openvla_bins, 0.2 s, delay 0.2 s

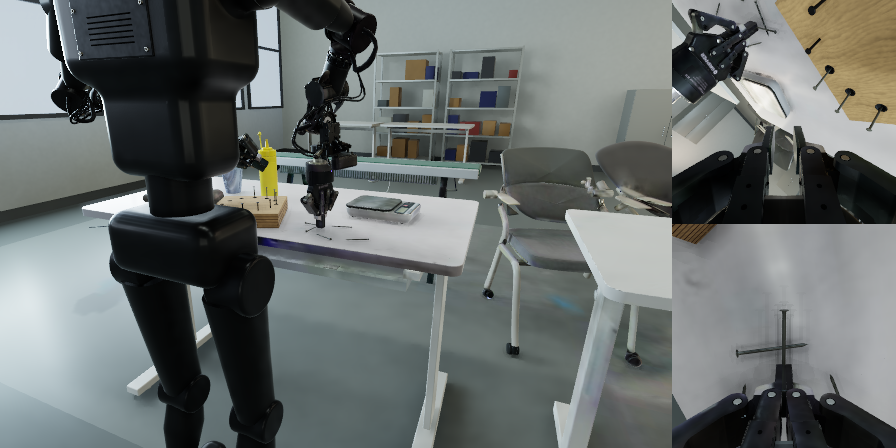R -42 -2 1035, 0 95 32, 61 -25 75, 2. L -210 -168 1092, 82 48 29, -50 40 77, 19. Camera 339, 0 -95 -31

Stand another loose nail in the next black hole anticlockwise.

119 109 128 138 108 138 0 128 128 128 128 128 128 58
